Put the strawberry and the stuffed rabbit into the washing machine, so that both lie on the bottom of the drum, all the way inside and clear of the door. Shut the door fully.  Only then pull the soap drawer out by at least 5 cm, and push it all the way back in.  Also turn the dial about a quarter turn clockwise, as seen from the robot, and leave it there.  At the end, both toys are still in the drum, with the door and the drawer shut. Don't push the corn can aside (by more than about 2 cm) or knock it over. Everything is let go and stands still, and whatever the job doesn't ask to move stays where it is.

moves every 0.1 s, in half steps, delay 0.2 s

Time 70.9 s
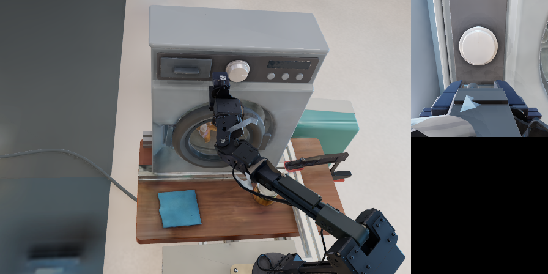C552 R517626385490499599501400500032

R454500497
R469500504
R475500513500502500500
R477500514
R483500508
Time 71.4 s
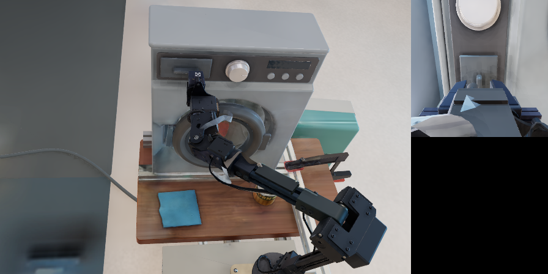C552 R507626387490499600501400499026

R490498508
R496498509
R495498511
R497498512
R497498515
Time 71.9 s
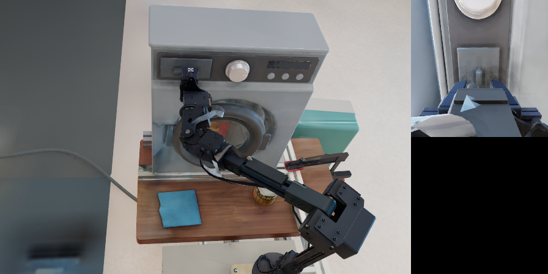C552 R504626389490499600501400499026

R497500515
R499498509500498500474
R498498503500498500474
R498496499500498500488
R498498499500498500494
